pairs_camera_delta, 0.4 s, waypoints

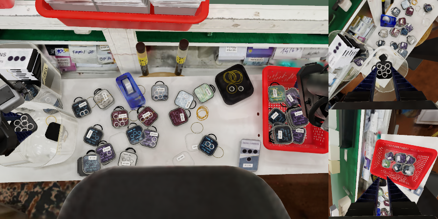R 323 -43 737, 15 -15 98, 22 97 11, 23. L -315 34 688, 29 -4 96, 61 77 -15, 42. Camera 887, 0 -19 -98

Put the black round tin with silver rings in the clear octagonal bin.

R: position x=+0 y=+0 z=+0 grip=+1 | L: position x=+0 y=+21 z=+114 rotation rx=+0.2 ry=-0.1 rz=+0.2 grip=-12
